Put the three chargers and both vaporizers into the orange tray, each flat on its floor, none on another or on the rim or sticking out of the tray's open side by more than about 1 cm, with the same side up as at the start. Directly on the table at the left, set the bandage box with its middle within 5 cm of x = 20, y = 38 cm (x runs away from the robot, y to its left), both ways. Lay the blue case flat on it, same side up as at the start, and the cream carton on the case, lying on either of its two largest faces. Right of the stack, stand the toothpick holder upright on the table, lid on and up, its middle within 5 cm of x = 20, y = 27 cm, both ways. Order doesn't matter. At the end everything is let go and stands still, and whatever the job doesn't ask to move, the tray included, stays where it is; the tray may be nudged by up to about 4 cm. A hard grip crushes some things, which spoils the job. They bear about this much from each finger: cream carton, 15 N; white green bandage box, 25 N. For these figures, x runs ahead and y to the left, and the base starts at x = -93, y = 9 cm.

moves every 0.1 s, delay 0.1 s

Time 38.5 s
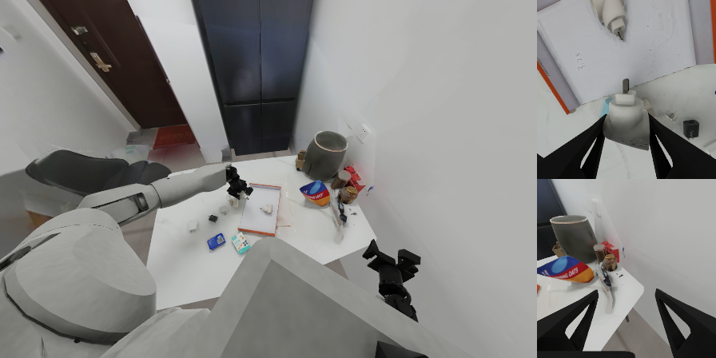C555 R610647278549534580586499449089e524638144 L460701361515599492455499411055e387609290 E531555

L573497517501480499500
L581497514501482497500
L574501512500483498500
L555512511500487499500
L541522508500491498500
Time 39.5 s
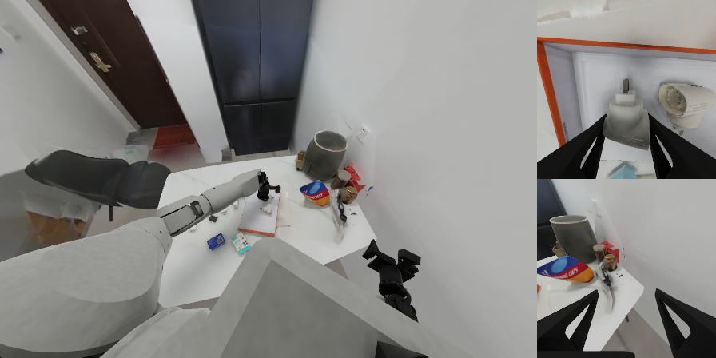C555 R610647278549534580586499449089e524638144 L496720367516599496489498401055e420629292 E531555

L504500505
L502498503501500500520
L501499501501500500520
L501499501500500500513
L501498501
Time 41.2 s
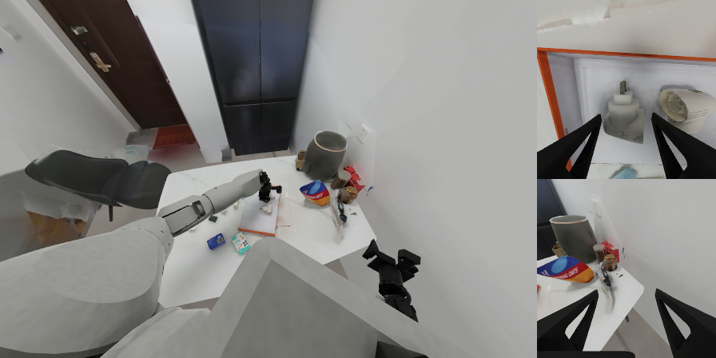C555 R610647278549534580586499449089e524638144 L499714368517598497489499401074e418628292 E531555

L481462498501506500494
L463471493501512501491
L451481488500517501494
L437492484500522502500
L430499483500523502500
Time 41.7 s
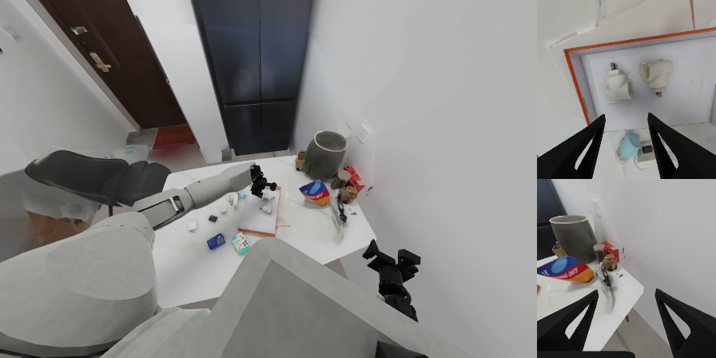C555 R610647278549534580586499449089e524638144 L487701365518598495468501405063e403620293 E531555

L452501488499514502500
L451500488499515502500
L448498485500522499500
L433497481500526500500
L419501481500526503500
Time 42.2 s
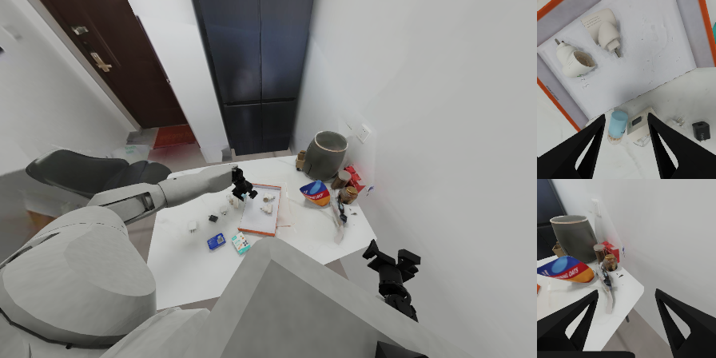C555 R610647278549534580586499449089e524638144 L462701358516598490436502423062e385606292 E531555

L426501481500525502500
L432502481500524502500
L448507483499518502500
L462509487499512502500
L483510491500506500500
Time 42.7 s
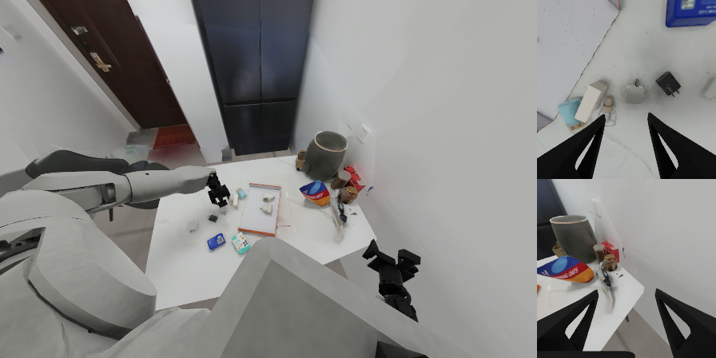C555 R609647278549534580586499449089e524638144 L429704350508599486411500454062e370587290 E531555

L492507495
L498504497
L500501498
hold
hold
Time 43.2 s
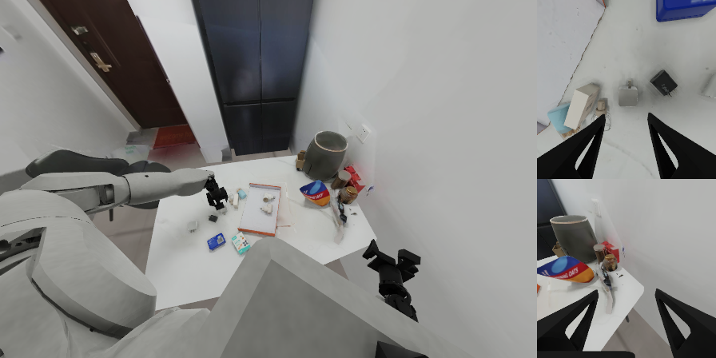C555 R610647278549534580586499449089e524638144 L429706349508599486410501456062e369587290 E531555

hold
L499503498499501500500
L500507497
L501516496
L503522495499501500500
L505524495
L506523496
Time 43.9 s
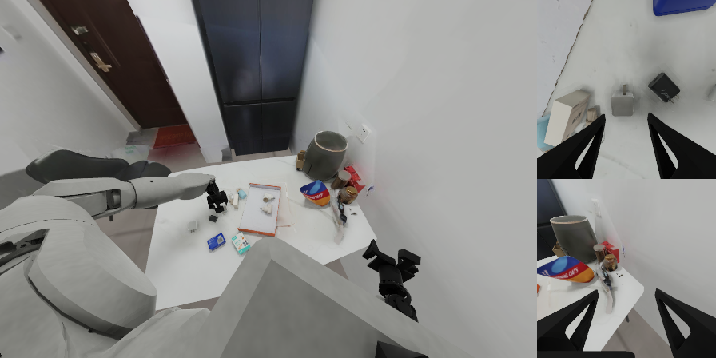C555 R610647278549534580586499449089e524638144 L428715346506599484409499458062e372593288 E531555

L506519498
L504515499
L503508500
L502504500
L502501501
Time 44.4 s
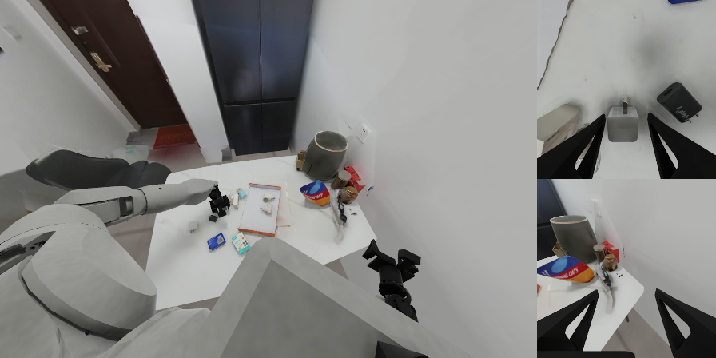C555 R610647278549534580586499449089e524638144 L429723345507598484409499458062e375599286 E531555

L501499502
L501497502
L501497502
L501497502
L502498501
L501498501
L500498500
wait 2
L500499500500500500494
L500499500500500500494
L500498500500500500489
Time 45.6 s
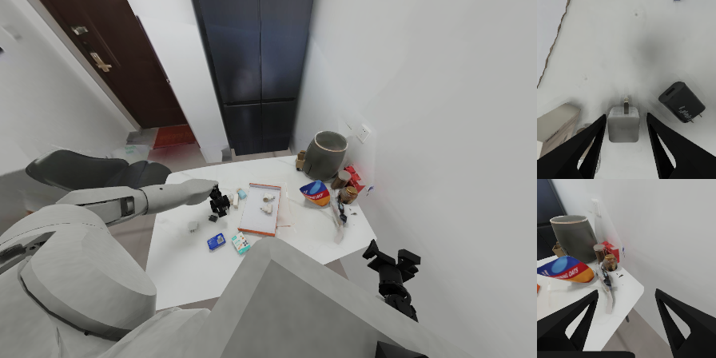C555 R610647278549534580586499449089e524638144 L429723345507598484409500458056e376600286 E531555

L500498500500500500489
L500499500500500500489
L500499500500500500489
L500498500500500500489
L500498500500500500489
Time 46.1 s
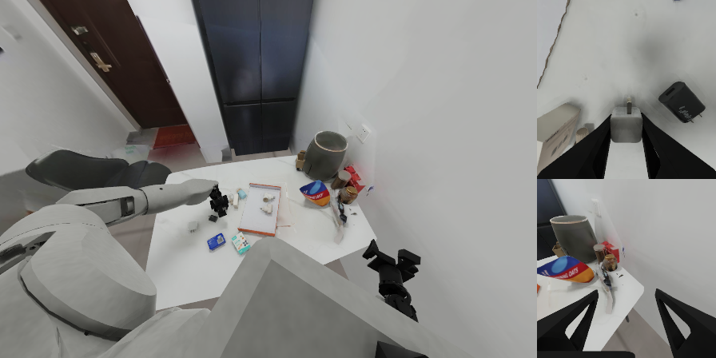C555 R610647278549534580586499449089e524638144 L429723345507598484409500458039e376600286 E531555

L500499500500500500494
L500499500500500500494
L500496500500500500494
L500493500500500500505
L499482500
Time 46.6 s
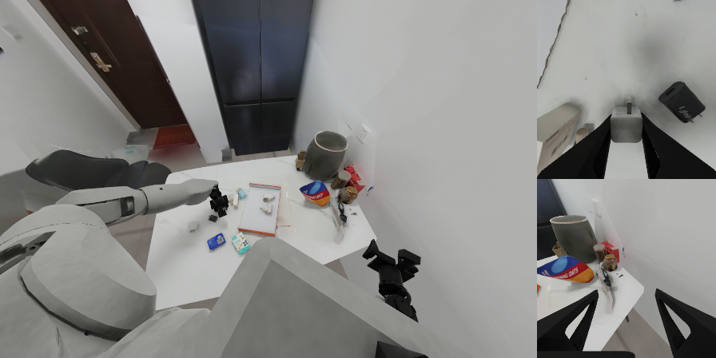C555 R610647278549534580586499449089e524638144 L429723345507598484409500458039e375598287 E531555

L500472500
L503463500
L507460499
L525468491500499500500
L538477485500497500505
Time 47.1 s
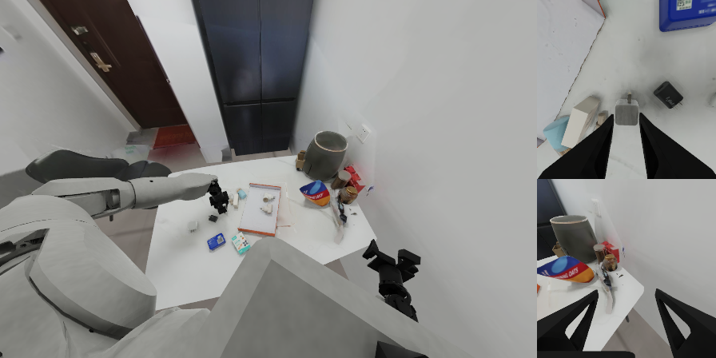C555 R610647278549534580586499449089e524638144 L433708345507599484409500458035e371591288 E531555

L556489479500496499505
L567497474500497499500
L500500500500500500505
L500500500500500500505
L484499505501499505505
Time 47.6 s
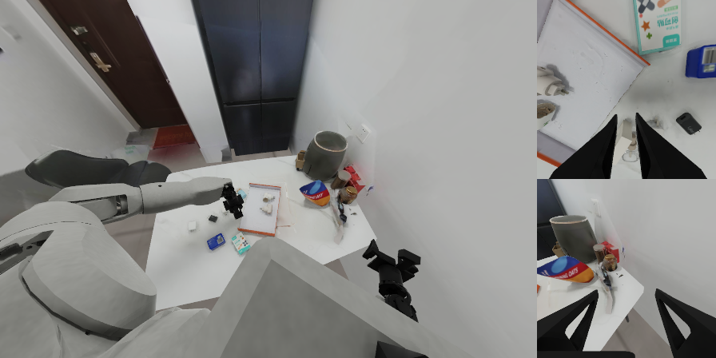C555 R610647278549534580586499449089e524638144 L449705338507598484411499455024e374597288 E531555

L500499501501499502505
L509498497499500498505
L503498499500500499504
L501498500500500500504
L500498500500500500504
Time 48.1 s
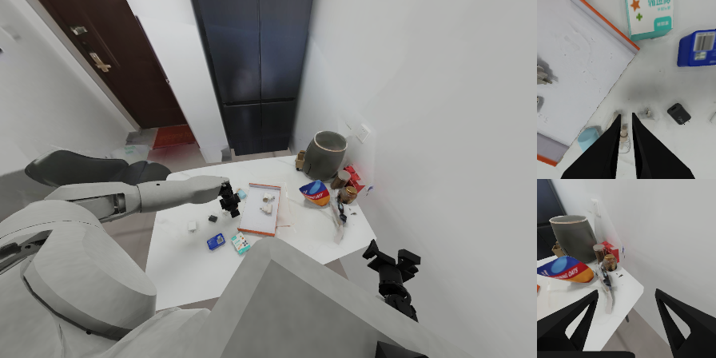C555 R610647278549534580586499449089e524638144 L449705338506599485412498453015e373595288 E531555

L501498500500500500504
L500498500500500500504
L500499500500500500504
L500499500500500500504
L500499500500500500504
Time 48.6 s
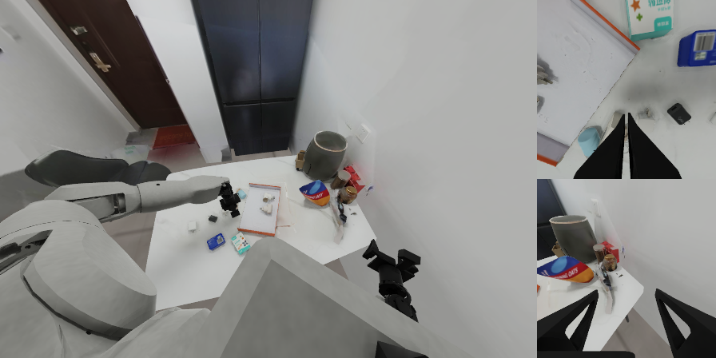C555 R610647278549534580586499449089e524638144 L449705338506599485412498453003e373595288 E531555

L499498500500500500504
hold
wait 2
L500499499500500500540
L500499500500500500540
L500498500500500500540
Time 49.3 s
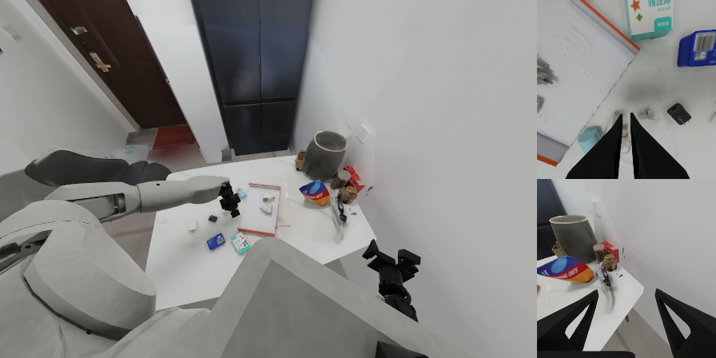C555 R610647278549534580586499449089e524638144 L449705338506599485411498453032e373595288 E531555

L500498500500500500531
L500499500500500500518
L500499500500500500507
hold
hold
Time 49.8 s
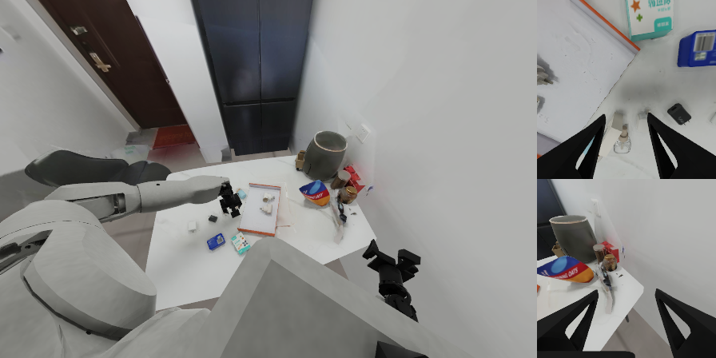C555 R610647278549534580586499449089e524638144 L449705338506599485411498454062e373595288 E531555

hold
L496494502501500500500
L493490504502501501500
L476490511506504502500
L463491518510506503500
L458503517509506505500
L464514512507505504500
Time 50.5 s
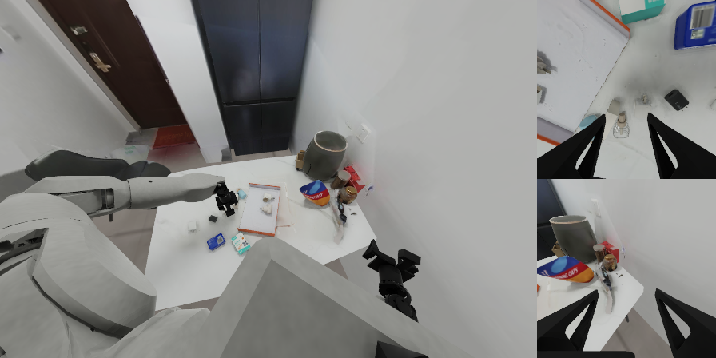C555 R610647278549534580586499449089e524638144 L438702344502600496408500460062e370589288 E531555

L483526505504502501500
L493534496
L502534494
L505529497
L505520501
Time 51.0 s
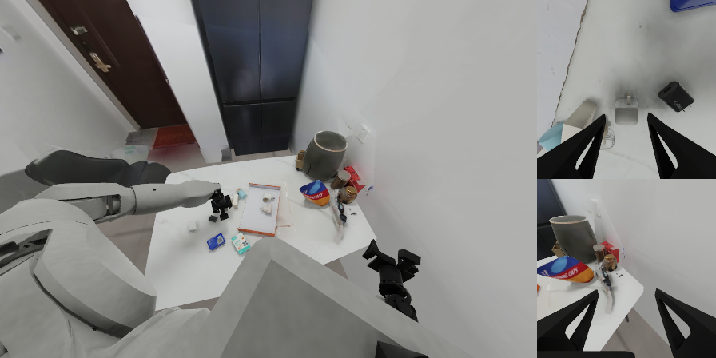C555 R610647278549534580586499449089e524638144 L433717344500600498408500462062e371593286 E531555

L504514504
L501509503
L501505502
L501502500
hold
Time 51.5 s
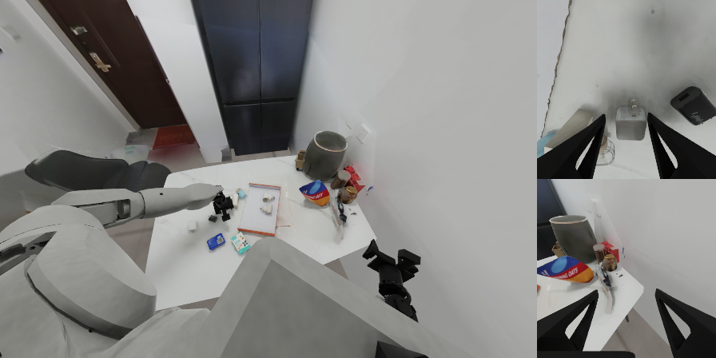C555 R610647278549534580586499449089e524638144 L433722345501600499408500461062e374599285 E531555

hold
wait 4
L500499500500500500494
L500499500500500500494
L500498500500500500489
L500498500500500500489
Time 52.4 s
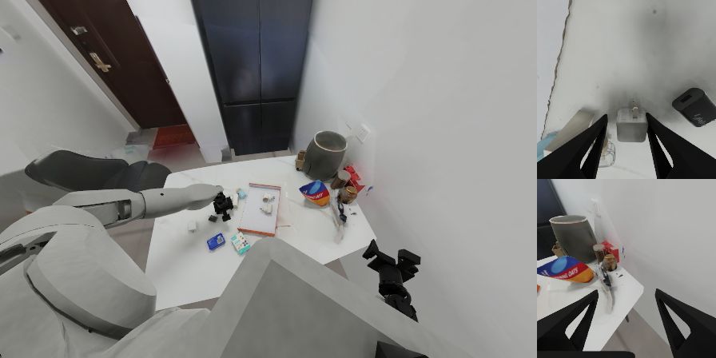C555 R610647278549534580586499449089e524638144 L434723345501600499408501462052e374599285 E531555

L500498500500500500489
L500498500500500500489
L500498500500500500489
L500499500500500500489
L500499500500500500494
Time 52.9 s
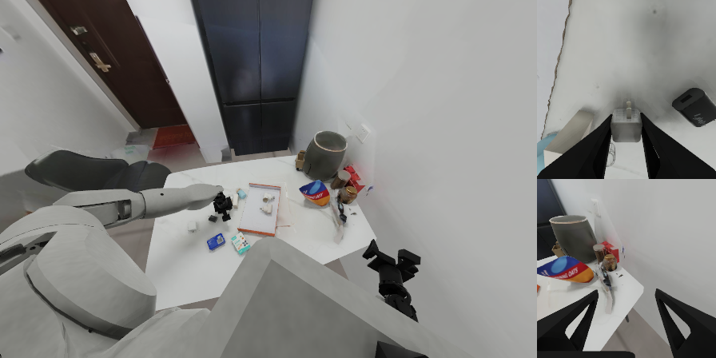C555 R610647278549534580586499449089e524638144 L434723345501600499408501462039e374599285 E531555

L500498500500500500494
L500495500500500500494
L500493500500500500505
L499482500
L499471500
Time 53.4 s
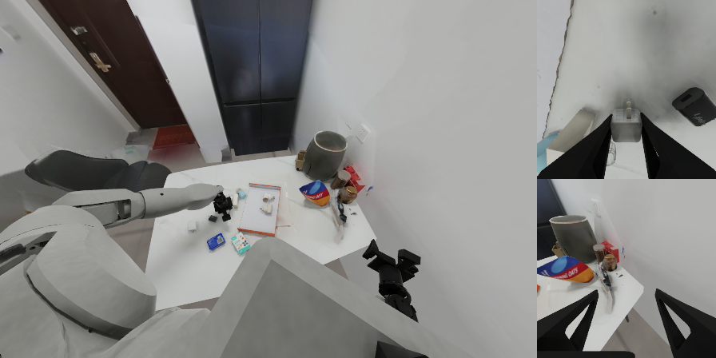C555 R610647278549534580586499449089e524638144 L435721345502600499408501462039e373597286 E531555

L501461500
L504456500500501501500
L521464492500505501500
L534473487501507501500
L554486480501508499500
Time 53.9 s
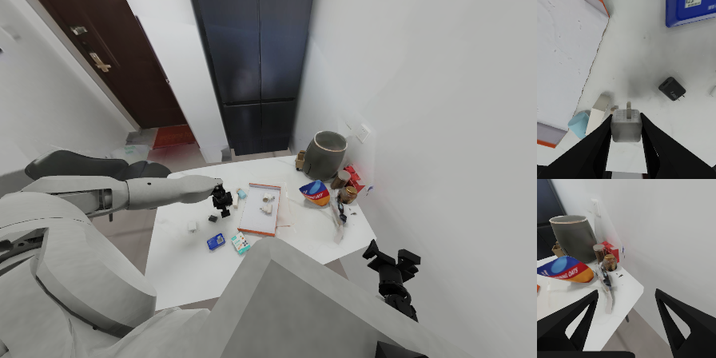C555 R610647278549534580586499449089e524638144 L439704344499600499406499465039e370589288 E531555

L567494474500510498500
L569502474500509498500
L566504477500508498500
L549514482501506498500
L536522486501504498500
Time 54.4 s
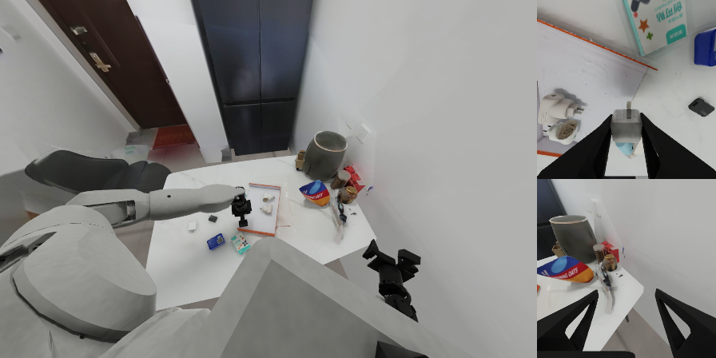C555 R610647278549534580586499449089e524638144 L467705332499600500402499480039e379604286 E531555

L520530488
L506534492
L501527495
L501520495
L500511497
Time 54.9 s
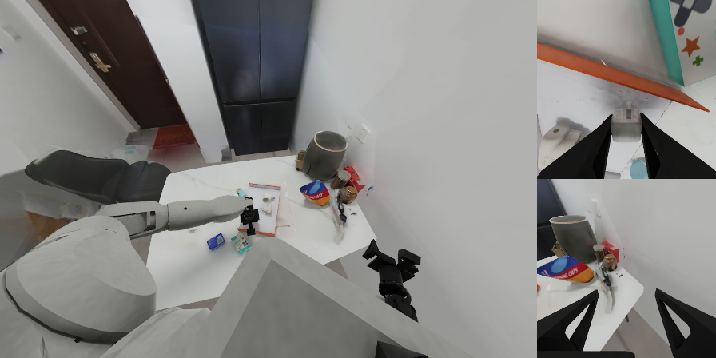C555 R610647278549534580586499449089e524638144 L474719326500600500401500483039e387615283 E531555

L501505499
L500501500500500500520
L500499501500500500520
L500499501500500500512
hold
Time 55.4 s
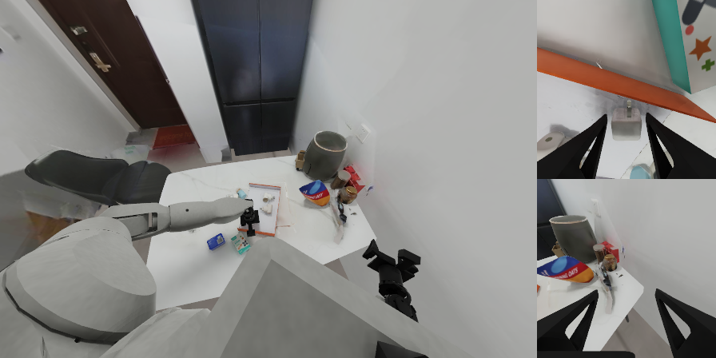C555 R610647278549534580586499449089e524638144 L474722326500600500401500483058e388616282 E531555

hold
L501498501
L501498500
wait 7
L500496500
L499493500
L499482500
L500471500
L493462503501497500500
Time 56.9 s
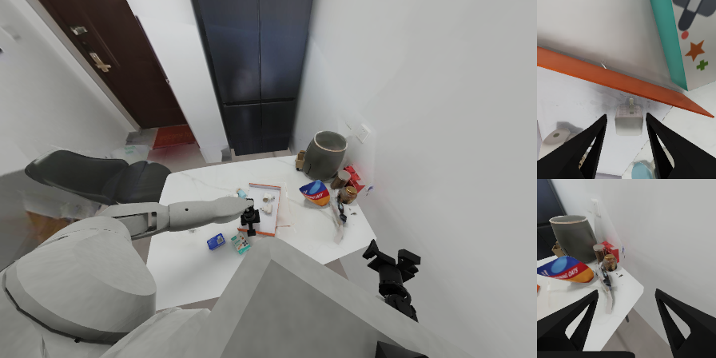C555 R610647278549534580586499449089e524638144 L475716326501600500401501484058e386613283 E531555

L486460502500494501500
L471469500500488501500
L462478502500483501500
L449491500499478502500
L462499498499485502500
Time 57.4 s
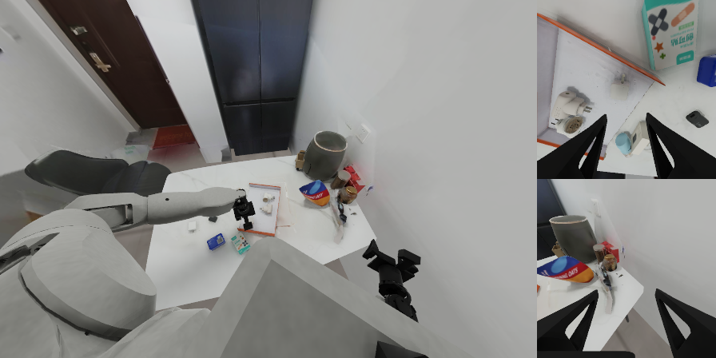C555 R610647278549534580586499449089e524638144 L466702328502600501407502464058e377603284 E531555

L461502497499485502500
L475500498499488500500
L465500499499485501500
L470500499500488502500
L464500500500485502500
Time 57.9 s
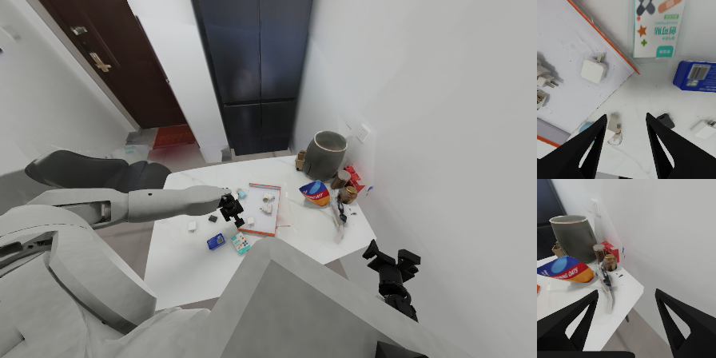C555 R610647278549534580586499449089e524638144 L449702330501600501421502439058e368591282 E531555

L470501498499487501500
L465500499499485501500
L468501499499487502500
L463501499499485502500
L469500500500486501500
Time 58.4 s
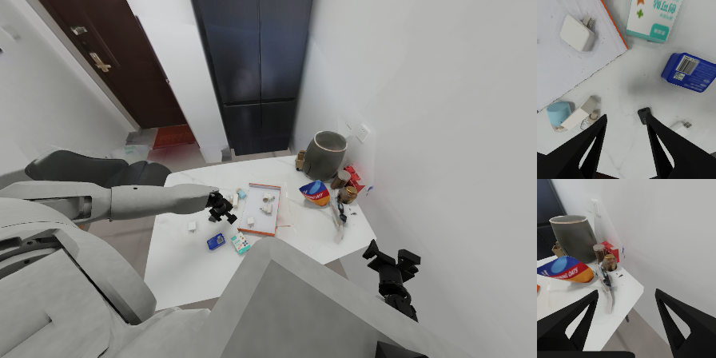C555 R610647278549534580586499449089e524638144 L437702330501600501437501422058e363583282 E531555

L464502499499484502500
L469503498499488502500e493487495
L462505498499485502500
L465508498499484501500
L464513494498485502500
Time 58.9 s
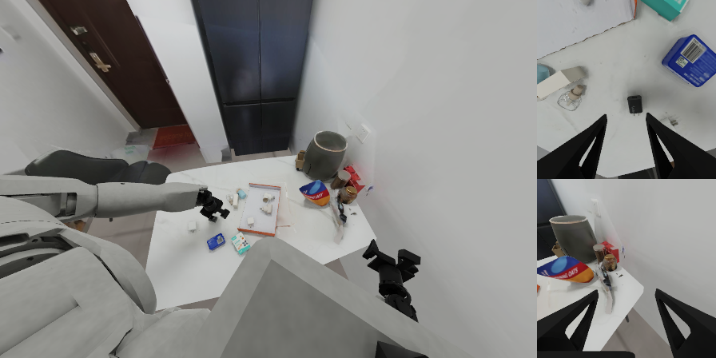C555 R610647278549534580586499449089e524638144 L424702333502600502458502409058e360576280 E531555

L477512495499492502500
L491509497499497501500
L499504500
L502499503
L500498501
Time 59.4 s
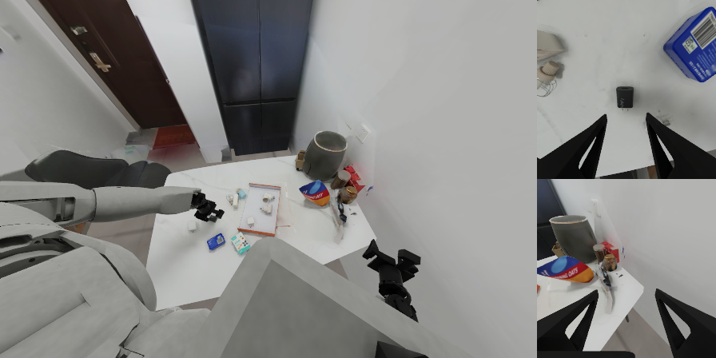C555 R610647278549534580586499449089e524638144 L416708331500600500469500405058e359577277 E531555

L500498500e500495504
L499498500
L499497501
L500498502
hold
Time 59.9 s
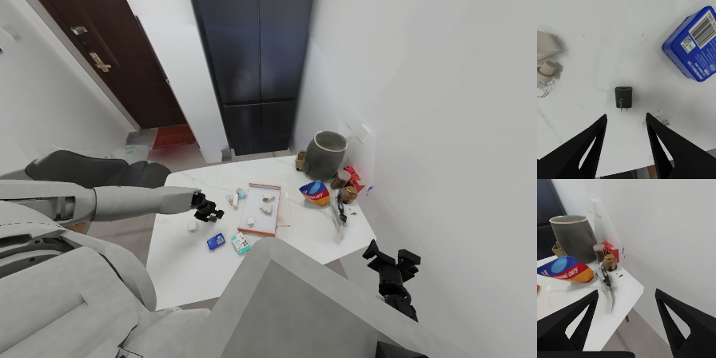C555 R610647278549534580586499449089e524638144 L415708331499600500468499405058e359577278 E531555

hold
L501498500
hold
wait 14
L499502500
L499506501
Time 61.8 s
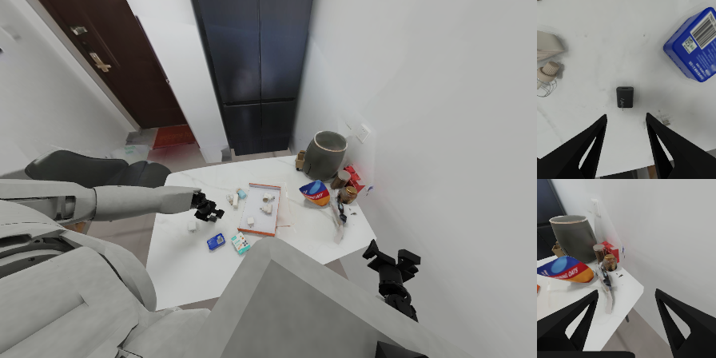C555 R610647278549534580586499449089e524638144 L416707331499600500469500405058e359578278 E531555

L501515501
L501523502500499499500
L503525500
L504524501
L504518502
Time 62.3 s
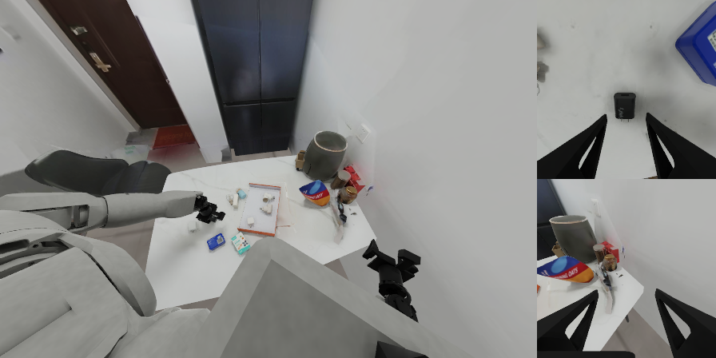C555 R610647278549534580586499449089e524638144 L415718331499600500469500405058e362587274 E531555

L503514503
L502509501
L501506500
L501502500
hold
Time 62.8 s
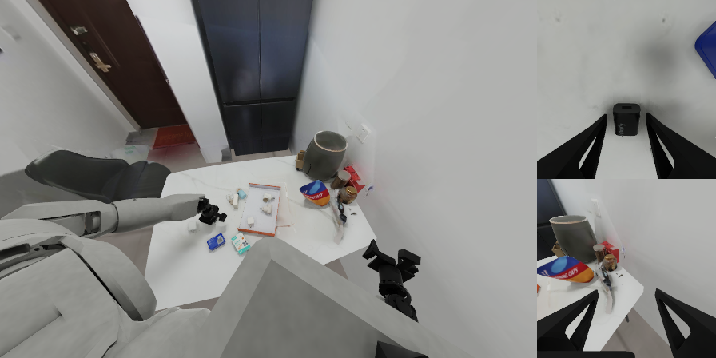C555 R610647278549534580586499449089e524638144 L416723332500600501470501405058e364593272 E531555

hold
hold
hold
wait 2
L500499500500500500494
L500499500500500500494
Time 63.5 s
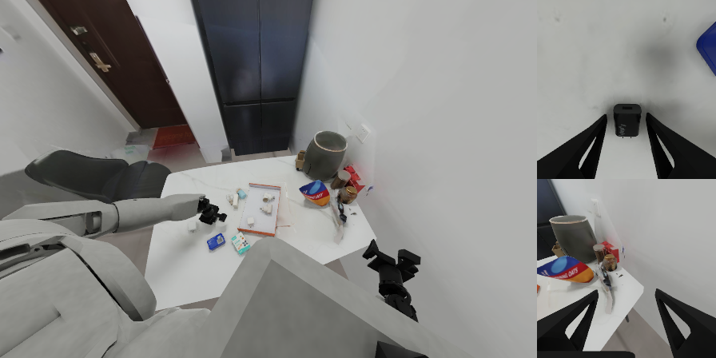C555 R610647278549534580586499449089e524638144 L416723332500600500470500405055e365593272 E531555

L500499500500500500489
L500498500500500500489
L500498500500500500489
L500498500500500500489
L500498500500500500489
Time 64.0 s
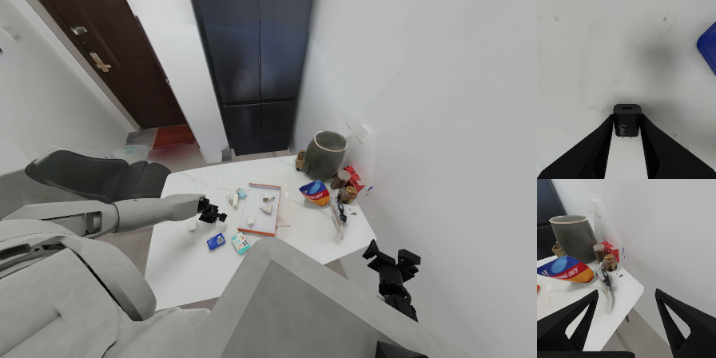C555 R610647278549534580586499449089e524638144 L416723332500600500470500405037e365593272 E531555

L500499500500500500489
L500499500500500500494
L500498500500500500494
L500496500500500500494
L500493500500500500505
